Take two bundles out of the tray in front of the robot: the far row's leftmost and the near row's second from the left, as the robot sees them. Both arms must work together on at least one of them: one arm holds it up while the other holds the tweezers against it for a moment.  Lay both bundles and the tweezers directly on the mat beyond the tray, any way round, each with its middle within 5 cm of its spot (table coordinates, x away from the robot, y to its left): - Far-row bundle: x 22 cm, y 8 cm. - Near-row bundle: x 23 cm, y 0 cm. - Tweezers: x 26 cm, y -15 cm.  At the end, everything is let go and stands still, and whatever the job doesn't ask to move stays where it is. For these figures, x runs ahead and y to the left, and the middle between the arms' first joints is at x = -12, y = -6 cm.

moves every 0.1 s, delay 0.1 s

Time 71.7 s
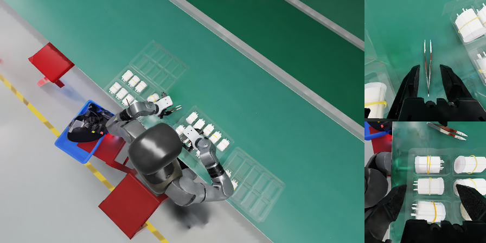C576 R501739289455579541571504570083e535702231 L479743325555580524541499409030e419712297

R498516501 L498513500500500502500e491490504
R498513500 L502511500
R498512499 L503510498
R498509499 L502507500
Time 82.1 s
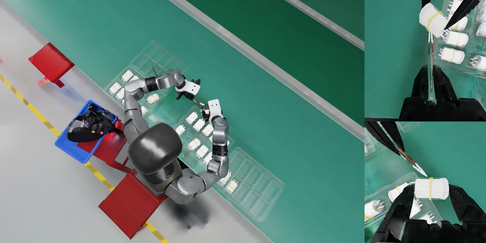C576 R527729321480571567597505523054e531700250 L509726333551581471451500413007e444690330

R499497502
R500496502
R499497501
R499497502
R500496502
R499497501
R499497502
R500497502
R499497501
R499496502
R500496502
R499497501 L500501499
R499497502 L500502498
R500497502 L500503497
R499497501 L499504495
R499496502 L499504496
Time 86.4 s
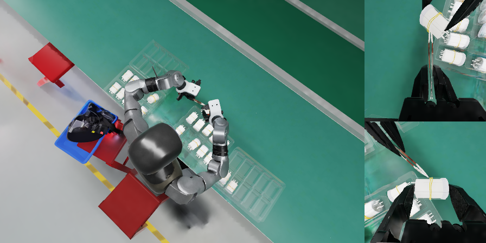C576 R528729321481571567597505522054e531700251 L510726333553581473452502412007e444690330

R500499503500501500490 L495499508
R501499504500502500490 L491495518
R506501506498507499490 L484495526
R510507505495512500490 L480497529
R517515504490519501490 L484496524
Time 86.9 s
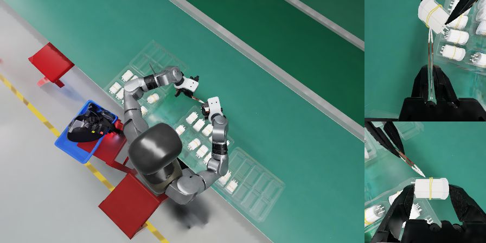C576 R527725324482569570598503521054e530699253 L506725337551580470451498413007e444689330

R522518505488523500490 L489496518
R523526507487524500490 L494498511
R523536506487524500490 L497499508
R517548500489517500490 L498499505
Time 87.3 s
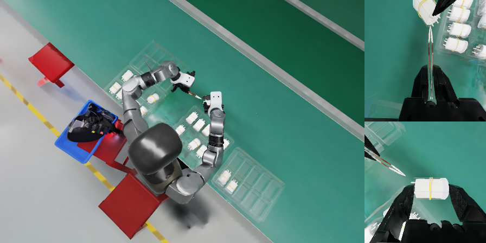C576 R532729330500575566600505494054e525699260 L503724342551580470451499413007e442688330

R509553497492510500490 L499499504
R505544494495504499490 L499499504
R502535492495501498490 L499499504
R501524492495500498490 L499499504
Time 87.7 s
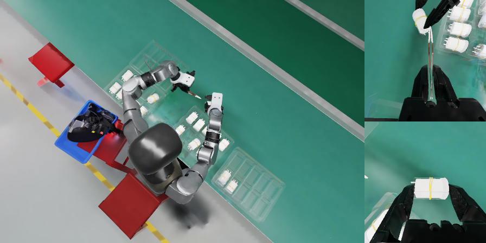C576 R534741331506576564599505485054e521700263 L503724342551580470451499413007e442688330

R500520492495500499490 L499499504
R498517492495500500490 L499499504
R498514492495500499490 L499499504
R498514491494500499490 L499499504
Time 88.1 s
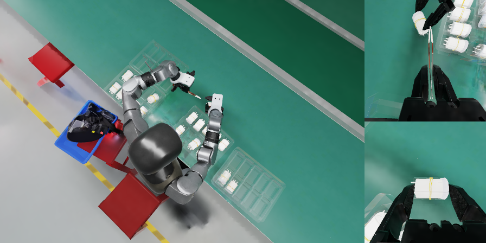C576 R535742331507576565599504485054e521701262 L503724342551580470451499413007e442688330

R498514491494499499490 L499499503
R498513491494499500490 L500499502
R498512491495499500490
R498511492495500499490
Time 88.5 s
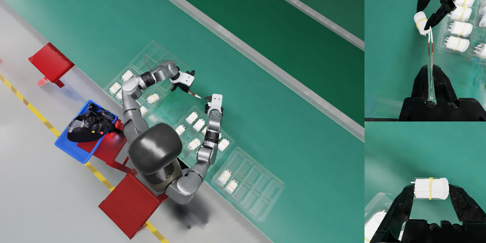C576 R535743331506577564599504485054e520701262 L502724343551581471451499413007e442688330

R498511492495500499490
R499512492495500499490
R498512492495499500490
R499512492495500500490
R498512492495500500490
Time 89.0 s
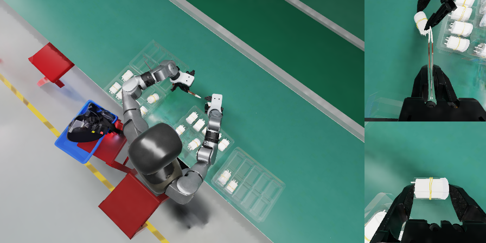C576 R535743331506577564599504485054e520701262 L503724343551581471451500413007e442688330

R499511492495500499490
R499510492496500499490
R498510492496499499490
R497510493495499500490
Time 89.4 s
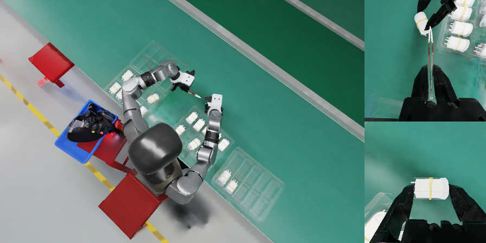C576 R534743331506576565599505485054e520701262 L503724343551581471451500413007e442688330

R498512492495500500490
R500513491494500499490
R499512492495500499490
R499512492495500500490
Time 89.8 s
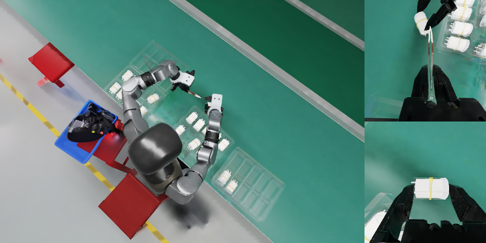C576 R535743331506576564599504485054e520701262 L503724343551581471451500413007e442688330

R499511492495500499490
R498511492495500500490
R498511492495499499490
R498511492495499500490
R498510492495499499490
R498513491494500499490
R498516489493500499490
R498517488494500500490
R497518488494499500490
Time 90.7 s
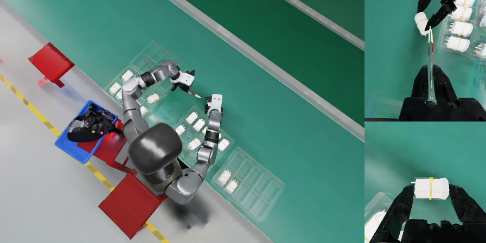C576 R535744331506577564599505485055e520701262 L503724343551581471451500413007e442688330

R497516489494499499490
R498513491495499499490
R499511491495500499514
R499510491495500499500
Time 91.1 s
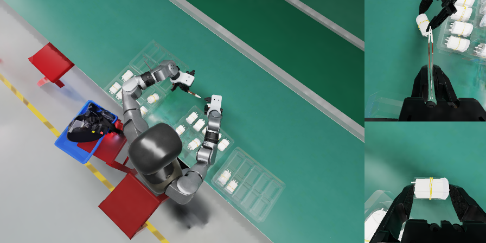C576 R534745330506577563599504485056e520702262 L503724343551581471451500413007e442688330

R499510491495500499519
R498511491495500500511
R499507491495500500506
R499504491495500500500
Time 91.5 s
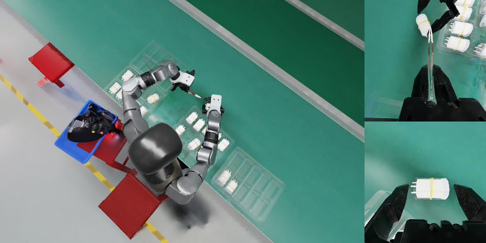C576 R534744330506577563599504486075e520701262 L503724343551581471451500413007e442688330

R499491491495500500500
R500478492496500499500
R502471477498500500500
R504472463499500500500
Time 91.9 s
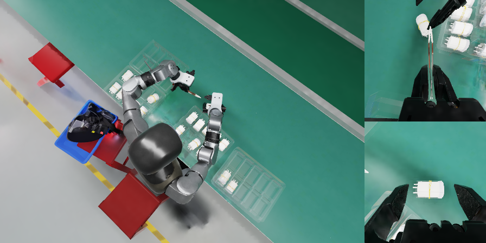C576 R535735329507577564599503486076e523701259 L503724343551581471451500413007e442687330

R508480444501499500500 L506500495500499500494e502496501
R507489434501498500500 L513500491500498500494e505498501
R509494428502498500500 L530502477498496499494
R506493430503497500500 L543505467498493499494
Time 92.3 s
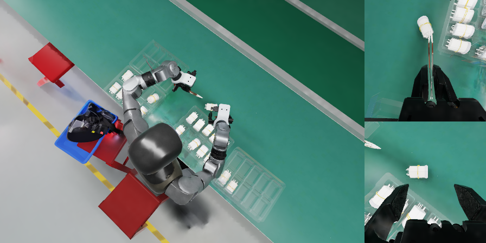C576 R541727309510573568599502484076e528706244 L507723341553581473454501411007e446688330

R506493430504496501500 L551505460498492499494
R505493430504496501500 L551505460499491500494
R505493438504497502500 L552506460499490501494
R505492446504498502500 L552506461499490501494
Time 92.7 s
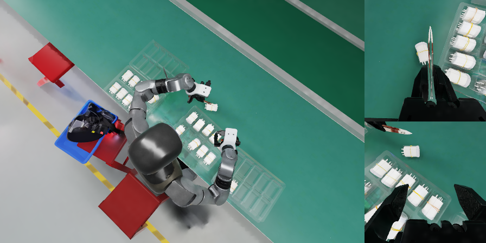C576 R545724287509569572599502486076e530706223 L525724328557579476461500408007e457692329

R505495462503499502500 L551507463499490501494
R504498472 L551508466500489500494
R502502485 L547514470500489501494
R502507489498502502500 L543521476501488502494
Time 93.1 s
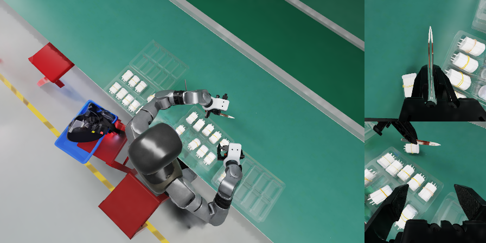C576 R547720275508563577599502489076e527702207 L546727311559578481472498404007e477697319

R501510492497502503500e498496493 L529533486501488504494
R500512491496502503500e498495493 L520539492502490504494
R499512491495502504500 L512540498502492503494
R499514491495502505500 L509540496502493503494
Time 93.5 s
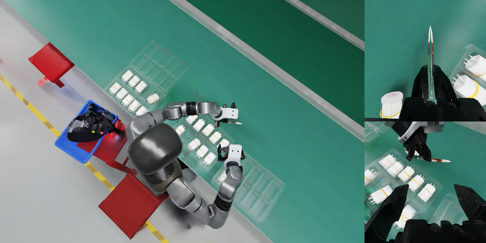C576 R547718276507561579599501490076e526701206 L554740307557582489486497401007e486699309

R500514491494503505500 L506529497502497501494
R501515491494503504500 L504519497
R500515491494503504500 L504508497
R500515491494502504500 L503505495
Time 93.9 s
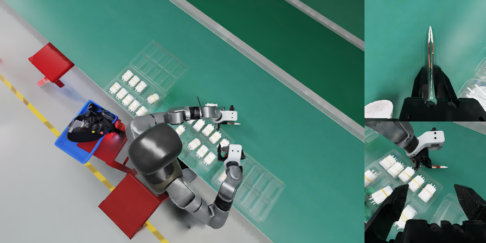C576 R547718276507561579599501490076e527701206 L555749310556583494492498400007e488700305

R500515491494503504500 L503501492501503499494
R500515490494503504500 L502500492501503500494
R501514491495503504500 L501500492501503500494
R500514491495502504500 L501501492501503500494
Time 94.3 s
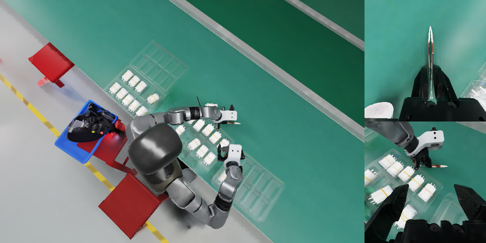C576 R547719276507562578599501490076e527701206 L555749310557582494492498400007e488700305

R500513491495502504500 L502500491501503500494
R500514491495503504500 L502500491501503500494
R501514490494503504500 L501501492501503500494
R501514490494503504500 L501501492501503500494
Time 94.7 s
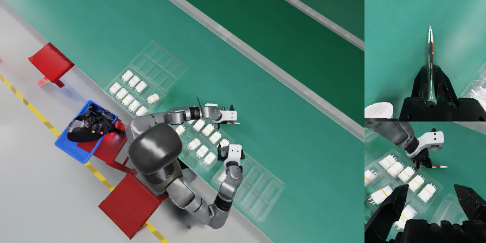C576 R547719276507562578599501490076e527701206 L555749309557582494492498400007e488700305

R500514490494503505500 L501500491501503500494
R501514491495503504500 L501501491501503500494
R501513491495503504500 L502500491500503500494
R501513491495502504500 L502500491500503500494
R501513491495503504500 L501501492501503500494
